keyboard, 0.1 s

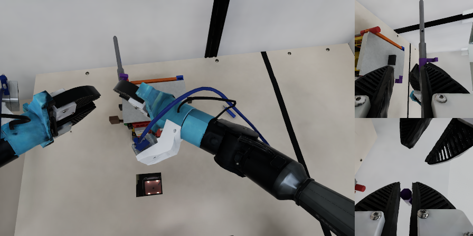R -105 420 251, -82 19 54, -27 -96 -7, 14. L -167 416 229, 64 34 69, 41 -91 7, 29. Camera 686, 0 91 42, 100 0 0

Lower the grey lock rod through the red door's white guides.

R> d7 r5 w8 k2 e3 j1 x14
